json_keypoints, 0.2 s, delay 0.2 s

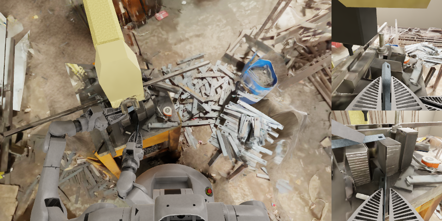R 418 185 18, 88 -8 -47, -9 -100 0, 11. L 506 247 117, 47 -74 -49, -84 -54 1, 18. Camera 28 34 1241, 39 0 -92, -2 -100 0
{"right": {"points": [312.2, 195.1, 73.6, 419.2, 200.8, 17.6, 416.5, 170.2, 17.7]}, "left": {"points": [449.7, 336.1, 175.8, 489.6, 237.3, 117.4, 521.5, 257.7, 117.0]}}

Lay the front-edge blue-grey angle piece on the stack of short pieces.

{"right": {"points": [312.5, 196.0, 77.5, 419.1, 196.7, 21.5, 417.3, 176.2, 21.6]}, "left": {"points": [454.5, 334.2, 169.3, 497.3, 237.3, 110.7, 524.0, 254.4, 110.6]}}
